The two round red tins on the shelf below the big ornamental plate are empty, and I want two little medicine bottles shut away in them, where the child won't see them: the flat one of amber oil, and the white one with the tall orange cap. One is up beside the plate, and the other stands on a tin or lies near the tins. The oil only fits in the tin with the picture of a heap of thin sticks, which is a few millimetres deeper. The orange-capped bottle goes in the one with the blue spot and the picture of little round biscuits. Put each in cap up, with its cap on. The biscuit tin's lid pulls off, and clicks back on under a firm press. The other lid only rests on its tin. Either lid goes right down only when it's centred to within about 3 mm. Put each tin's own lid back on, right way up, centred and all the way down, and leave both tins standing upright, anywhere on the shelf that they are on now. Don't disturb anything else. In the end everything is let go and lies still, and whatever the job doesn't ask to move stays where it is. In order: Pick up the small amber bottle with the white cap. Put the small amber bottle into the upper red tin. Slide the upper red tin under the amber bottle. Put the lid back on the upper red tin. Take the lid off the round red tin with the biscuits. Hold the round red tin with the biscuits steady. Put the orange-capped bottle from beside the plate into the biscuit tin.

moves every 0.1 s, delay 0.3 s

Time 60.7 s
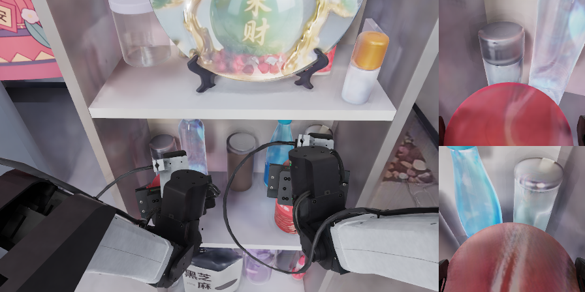C542 R538615358520543588598495480092 L473619357475533591597503526097

R496515496498498501490 L501508500
R497516496497498501490 L500508500
R497518494497498501490 L500508500
R497517494497498501490 L500506500
R497517493497498501490 L500503500
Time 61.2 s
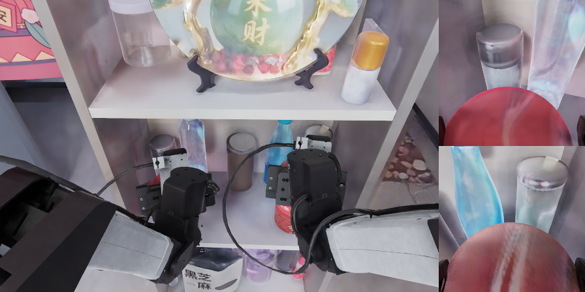C542 R538617359520542589598496480092 L473619358475533591597503525097

R498517492496498500490
R498516492496498500490
R498515492496498500490
R498514492496498500490
R498514492496498501490
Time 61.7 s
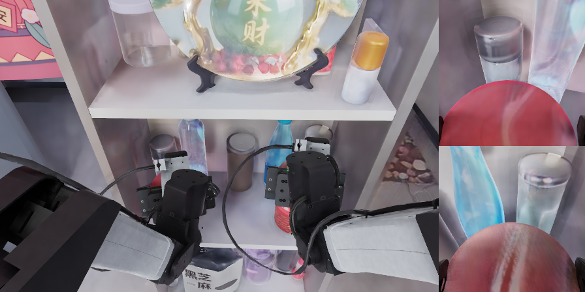C542 R538618360520541589598496480092 L473621358475534591597504525097

R498514492496498501490
R498512493497498501490
R498508495
R499504498
hold
hold
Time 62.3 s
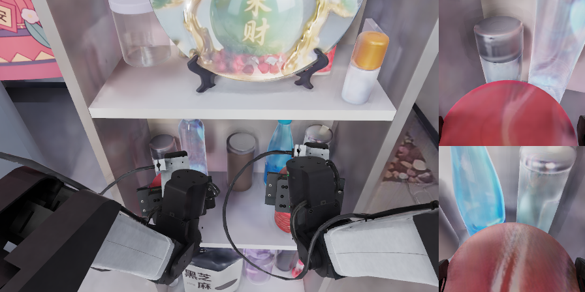C542 R537622358518544588598496482092 L473621358475534591597504525097

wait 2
R500501500
R500502500
R500503499
R501504499
R500505500
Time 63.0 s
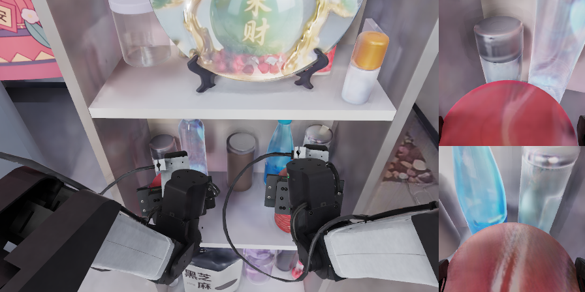C542 R537622357517544588598496482092 L473621358475534591597504525097

R500505500
R500504500
R500502500
hold
hold
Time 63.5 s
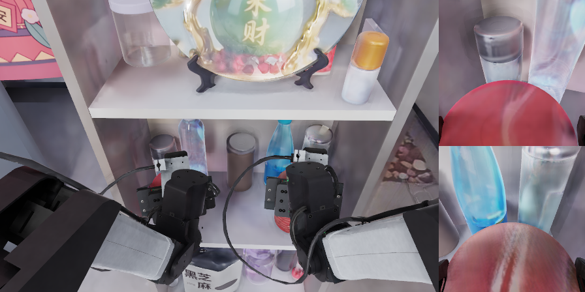C542 R537624357517544588598496482092 L473621358475534591597504525097

hold
hold
R500501500500500499514 L500500500500500500485
R500501500500500499506 L500500500500500500485
L501500500500500500492
L501500500500500500493
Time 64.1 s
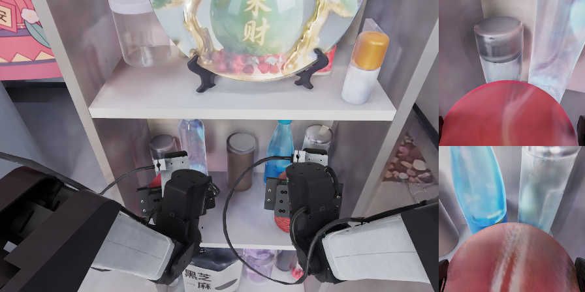C542 R537624357517544588598496482093 L473621358475534591597504525094

L501500500500500500493
hold
R499497497
R497496494
R496490488 L500498500
R498481484 L500496500
R495469479 L501492499
R494460477504501501500 L501488499501502500490
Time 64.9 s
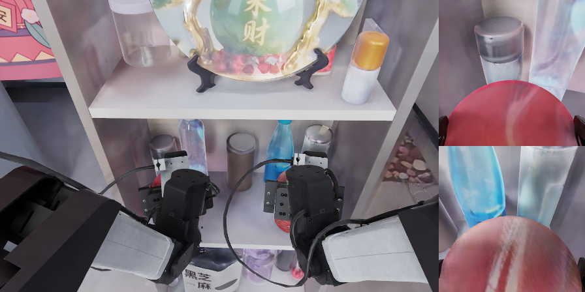C542 R537626356518545587598496482097 L473621358475534591597504525090

R492463472505500501500 L504486498501506500490
R491470467505499502500 L507484496501510500490
R486486465503495502495 L510484495501517500490
R481496467503490502495 L513485493502521499490
R475502474504485503500 L514485493502524499490
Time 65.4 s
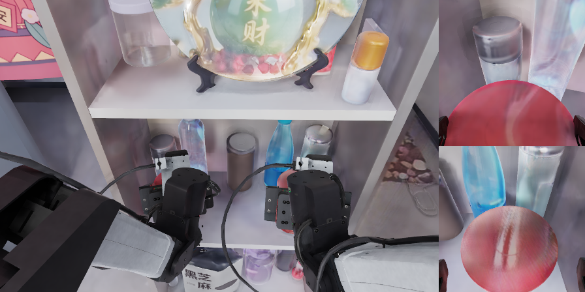C542 R536619346517545587598495484097 L474621358476535591597505523090

R470505479505480503500 L518485492502526499490
R466507486505477503500 L520485491503528499490
R465511490504475502500 L522485491503529499490
R463518495502473501500 L523485490503529499490
R463522497502473500500 L523485489503529498490
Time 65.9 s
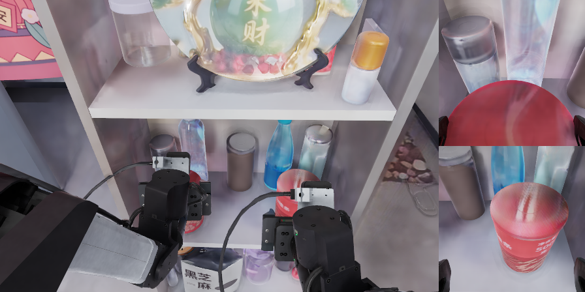C542 R529620334502539592600499498093 L477621357501537593600505497090

R463520501503472500500 L524485487503530498490
R465520503503473500500 L524485487503530498490
R467517507505473500500 L523486487503528498490
R465512512507473501500 L522487487503526498490
R464507515509474502500 L519490489503521498490
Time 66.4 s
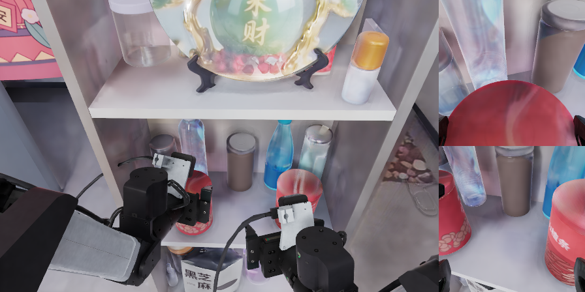C542 R518627333476535591597501525093 L482621357527537589595503469090

R466506513508476503500 L516493491503516498490
R472503509507480502500 L512494494503512498490
R477501507507483502500 L507496497503507499490
R481498507507485502500 L505497499503505499490
R483499507506487502500 L504498499502504499490
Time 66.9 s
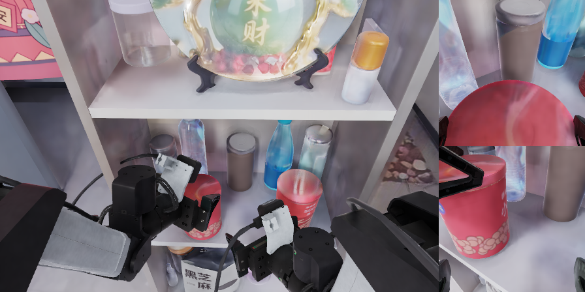C542 R507635335451528582586502551093 L487621355548537580585502448090

R486498507505489502500 L503499499502503498490
R487497506505490502500 L502499499501503498490
R490496506504492502500 L502500498
R491496506505492501500 L501500498
R490497506505492501500 L501501498
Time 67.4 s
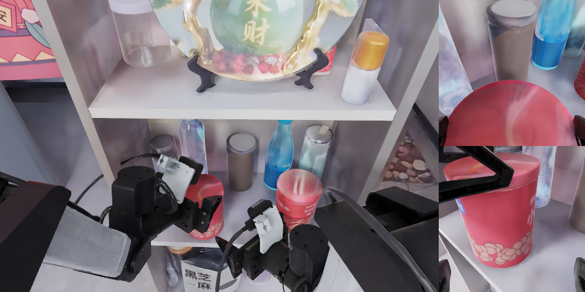C542 R502637337439523575578501563093 L488621355551535579583503445090

R491497506505493501500 L501501498
R493497505504494501500 L501501498
R495495504503496501500 L501501498
R497494504503497501500 L501501498
R497494505503498501500 L501501498
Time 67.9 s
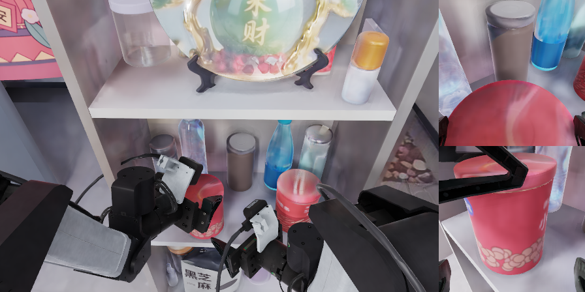C542 R499638337433520571573501568093 L488621355551534579583503444090

R497494505503498501500 L501501498
R498496504 L502501498
R499497502 L502501498
L501501498
L501501498
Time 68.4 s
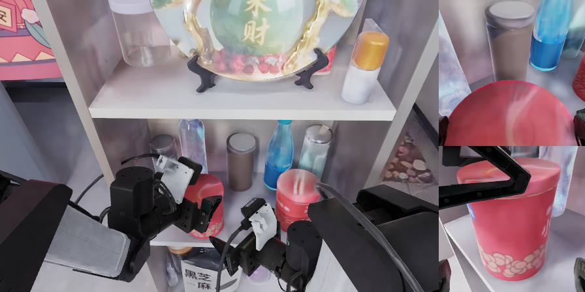C542 R498638338431518570571500570093 L488621355552534578583503444090

L501501498
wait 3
R499500502500499500500
R498500504501497501500
R495500509502493502500
R493502511502489503500
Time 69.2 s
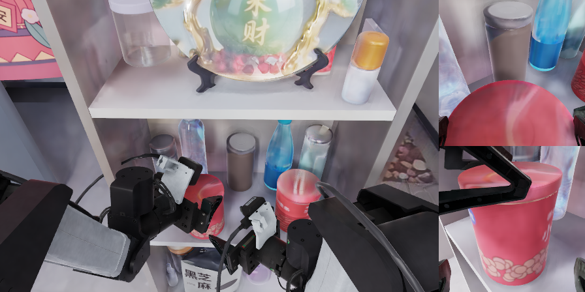C542 R498637338430517570571500571093 L488621355553534578582503443090

R490502512502488503500
R487503510500488503500
R484504505499491502500
R484504502498493502500
R485504501498496501500
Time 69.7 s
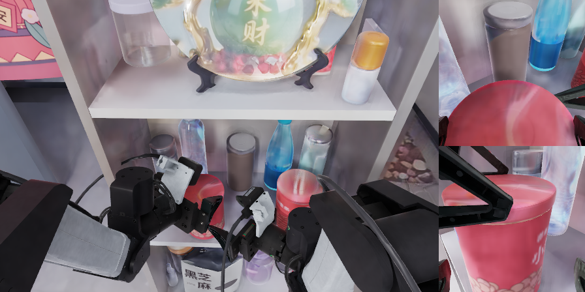C542 R496636345423511563563498577093 L488621355553534578582503443090

R489505499497497501500
R490505499497498501500
R487505499496498500500
R485505500496498500500
R486504499497498501500
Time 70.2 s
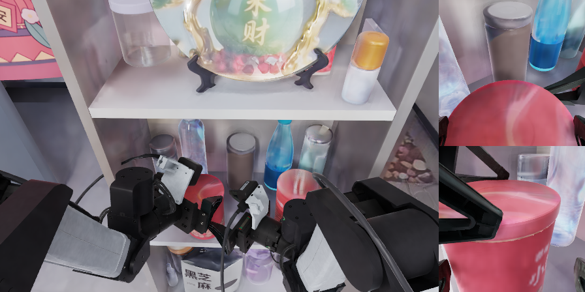C542 R494636347421509561561497580093 L488621355553533578582503443090

R488503500
R489505499497500501500
R490504499
R491504498
R493504498497500500500
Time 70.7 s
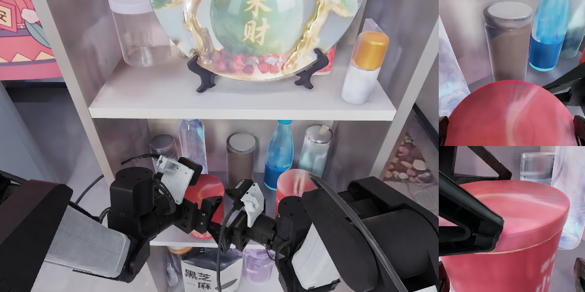C542 R492636348420509559559498581093 L488621355553533578582503443090

R494504499497500500500
R494504499
R494503499
R495503498
R497503499
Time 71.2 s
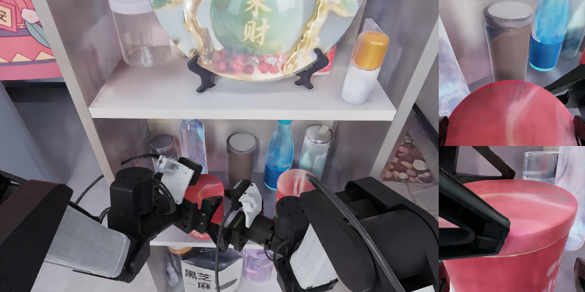C542 R491637348419509558558498581093 L488621355553533578582503443090

R499502500
hold
hold
hold
hold
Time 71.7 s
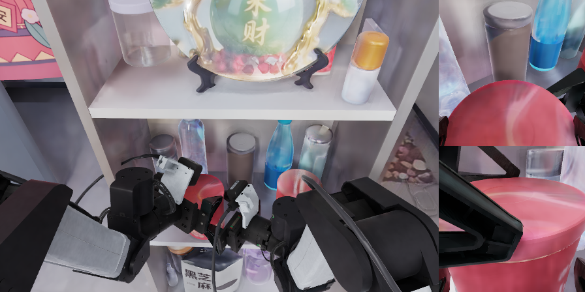C542 R489637348419510558558499581093 L488621354553533578582503443090

R500500500500500500477
R500500500500500500477
R501500501500501500487
R501500501500501500487
R501500501500501500487
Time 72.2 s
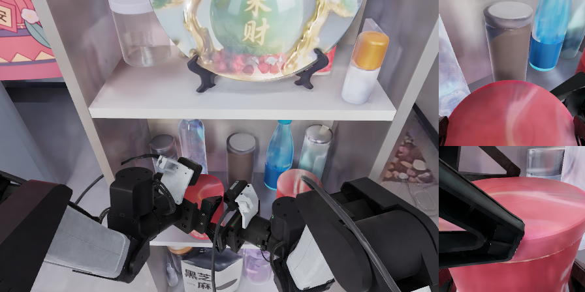C542 R489637348419510558558500581083 L488621354553533578582503443090

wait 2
R502504500
R502507499498501499490
R503514496496501499490 L500500501
R504521494494501498490 L500499501499500499490
R504524494493501498490 L501498501498500497490
R504526493492501497490 L501496502498500495490
R504526493492501497490 L502494502497500493490
R504525493492501498490 L502494502496500491490
R504525493493501498490 L503492502495500490490
R504525493493501498490 L503491503495500489490
R504526493492501497490 L503488503495500490490
R504526493492501497490 L503486502496501491490
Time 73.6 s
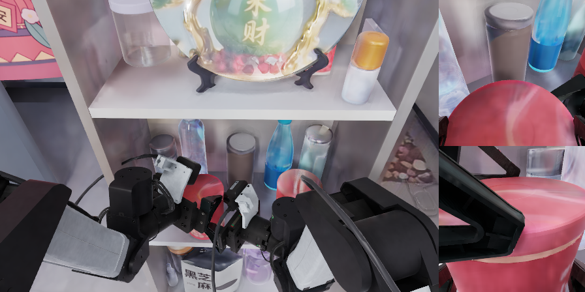C542 R489637347419510558558500581083 L488621354553533578583499444090

R504522494493501498490 L504481501499501496490
R503519495495501498490 L505479501503502502490
R502512497497501499490 L505475502506503505490
R502505499499501499490 L503473504508502507490
R501502500500501499490 L503473506510502507490
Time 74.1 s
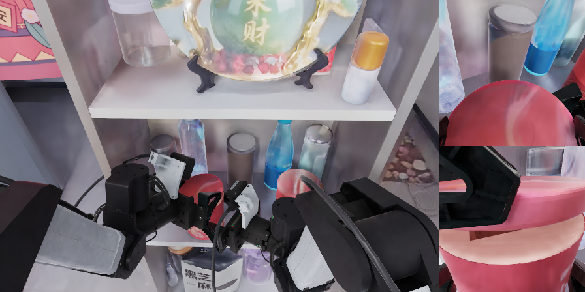C542 R489637348419510558558500581083 L488620354555535576583488446090

R501499501501500500490 L503473509511502506490
L503475510511501505490
L503475511511501504490
L503475512511500504490
L503475511510500503490
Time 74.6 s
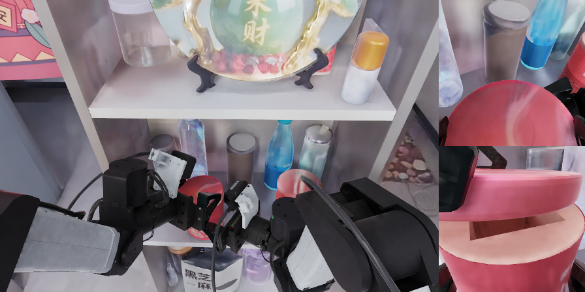C542 R489637348419510558558500581083 L488618352555539574583489445090

L503475511510501503490
L503475512510501503490
L503476511510501502490
L503480508508500501490
L502489504505500500490
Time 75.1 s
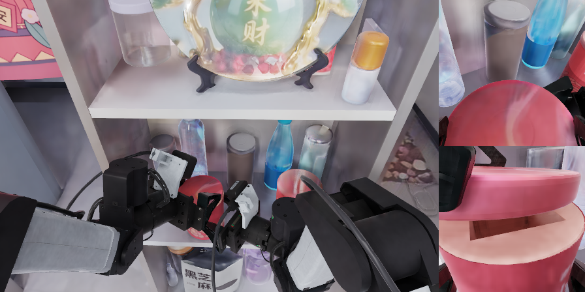C542 R489637348419510558558500581083 L488617352554539575583492445090

L501495503
L500498502
hold
hold
hold
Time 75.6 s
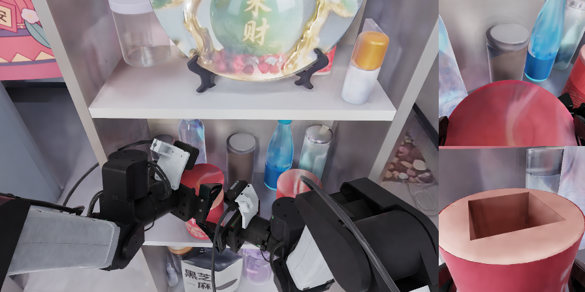C542 R489637348419510558558500581083 L489612354554534577583497444090

hold
hold
R500500499500500500514 L496502495
R500500499500500500510 L492502489
R500500499500500500507 L485502476
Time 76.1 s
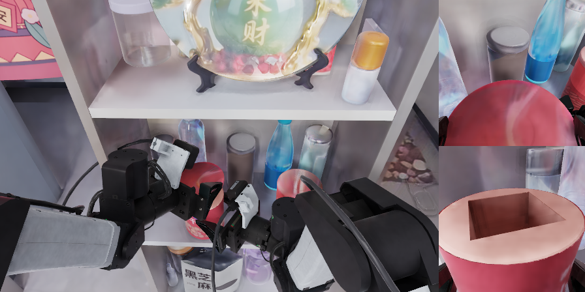C542 R489637348419510558558500581083 L489611354554534577583498444090

L480505463
L481506467
R503499498 L480507466
R507499497 L478508463
R508500495 L478509464
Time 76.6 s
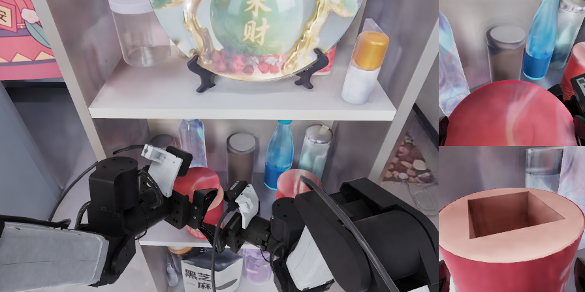C542 R489637348419510558559500581093 L486610348553532578583498444090

R513500489498502499500 L477508464
R519500485497504498500 L475509461497502501490
R518496486498504498500 L478510464497502501490
R518483487500508497500 L477510464497503500490
R518474486501512495500 L475512463497503500490
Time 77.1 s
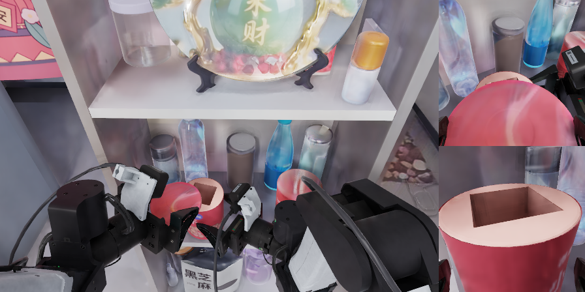C542 R491639345420512559559501581093 L477609337552532579584498445090

R515475490501511496500 L481513469496503500490
R516469492501516496473 L489510474497504500490
R519466489499520496473 L492511478497504499490
R519456488499521498487 L494512481497503499490
R517448491501521499500 L498513485496503499490
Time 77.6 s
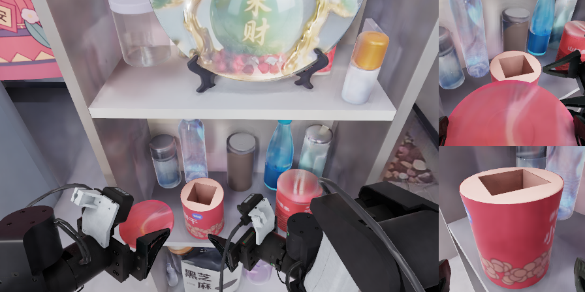C542 R498638339428519567568501573086 L466608326551532580584499446090

R516454494501519501500 L501514488496503499490
R516456493501519501500 L501514489496502499490
R517458491500520502500 L500514490495501499490
R515462491500518502500 L500513490495501499490
R516459490501518502500 L500510493497501499490
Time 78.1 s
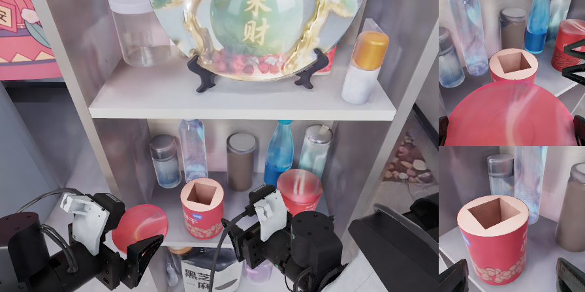C542 R504624337446523581583498555066 L464608324553531579583500444090

R519460488500520502500 L500506495
R517464489501517502500 L500503498
R517459490502518503500
R519462488500520503500
R515462490502517503500
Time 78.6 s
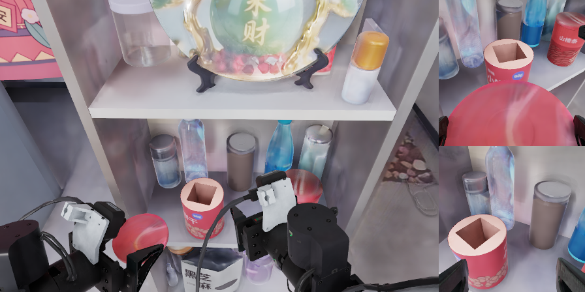C542 R508610334465525590593497536066 L464611321554533577583497444090

R517451493505519504500
R518448494504521504500
R515451494505518505500
R516446495506519505500
R518448494504521504500
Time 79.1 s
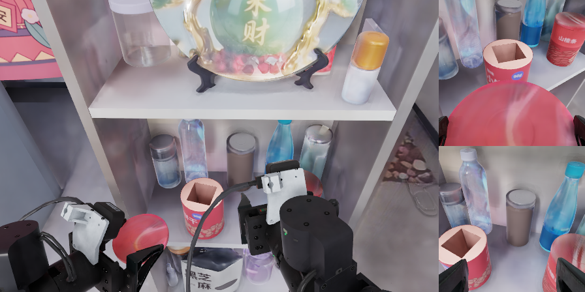C542 R514601331486529595598494517066 L464611321554533577582497443090

R515453494505518505500
R517447494507520506500
R520448493505521505500
R517453493505518505500
R519448494507520506500
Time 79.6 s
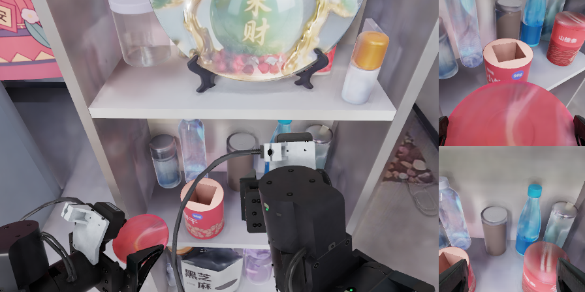C542 R519585331509529595599492493066 L464611321554533577582497443090

R520447494506521505500
R516453495506518505500
R516455497506519505500
R517459498503521503500
R514463499504518504500
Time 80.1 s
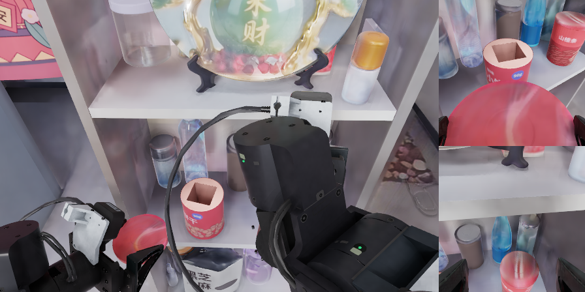C542 R524571331529528592596492473066 L464611321554534577582497443090

R515458501507519505500
R517460502506520504500
R516462503506519505500
R516466503507518505500
R515469502508516505500
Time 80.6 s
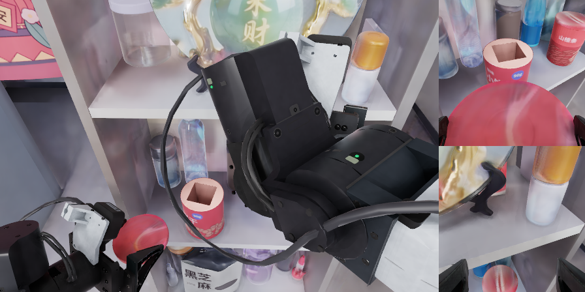C542 R530558333549528583587489453066 L464611321554534577582497443090

R515472503508514505500
R514476502507512504500
R513479501507511503500
R511483500506509503500
R511485500505508503500
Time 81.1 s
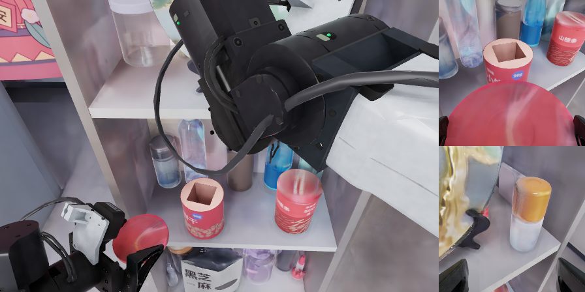C542 R533548336562528573578489438066 L464611321554533577582497443090

R510485500505508502500
R510485501505508502500
R510486501505507502500
R509488500505506502500
R509491498505505501500
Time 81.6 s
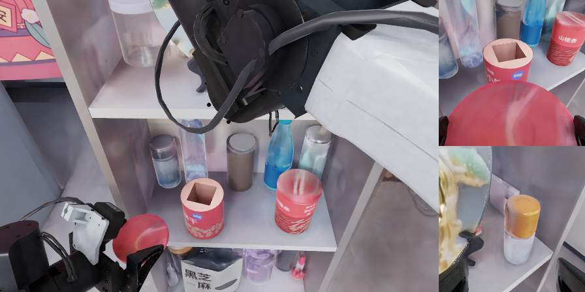C542 R535543338567528569573491432066 L464611321554533577582497443090

R507492497504504501500
R507494497503503500500
R507494497503503500500
R507494497503503500500
R506495497502502500500
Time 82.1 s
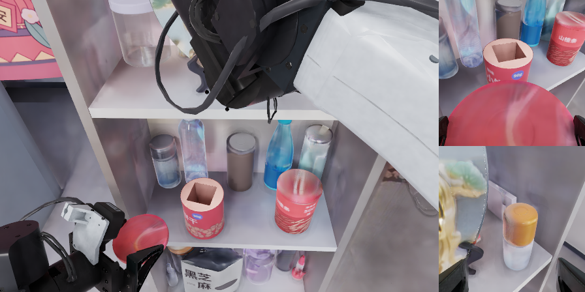C542 R536541339569528567571493430066 L464611321554533577582497443090

R504496497
R503497497
R502497498
R502497498
R502498498
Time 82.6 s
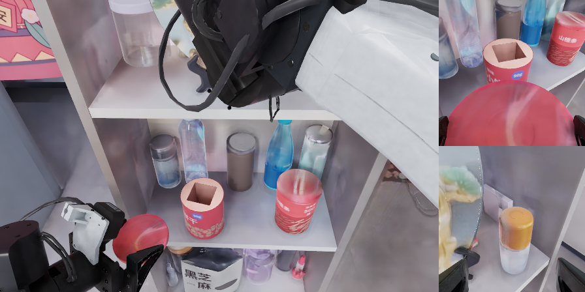C542 R537541339570526566569494428066 L464611321554533577582497443090

R501498498
R501498498
R501498498
R501498498
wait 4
R499502501
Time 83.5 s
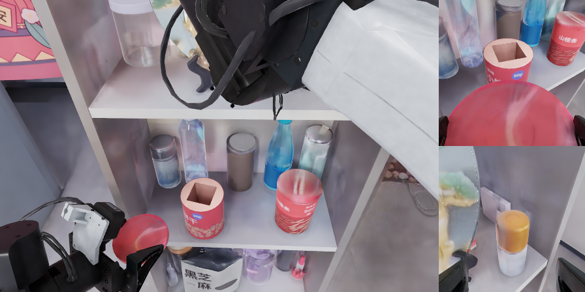C542 R538539338571526566569495428066 L464611321554534577582497443090

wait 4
R501502501500498500488
R503502501500495500488
R508502501498489499495
R513502500496483498500
R514503500493479495500
R511507503491476493500
